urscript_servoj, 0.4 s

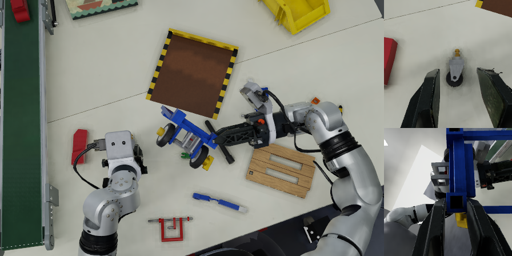R joints -51 -57 26 25 88 62 66, 293 -88 202, 9 99 7, 53 1 -85, 18. L joints -47 25 -14 -6 -73 73 50, 374 83 67, 71 -14 -69, -21 -98 -1, 36. Camera 78 37 947, 32 -11 -94, -33 -94 0
servoj([-0.8865, -0.9919, 0.4584, 0.4369, 1.5309, 1.0760, 1.1603]) # right
rq_move(198) # right
servoj([-0.8277, 0.4388, -0.2464, -0.0974, -1.2724, 1.2709, 0.8719]) # left
rq_move(142) # left

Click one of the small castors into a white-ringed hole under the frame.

rq_move(255) # right
servoj([-0.8243, 0.4351, -0.2713, -0.0770, -1.2677, 1.2590, 0.8560]) # left
rq_move(140) # left
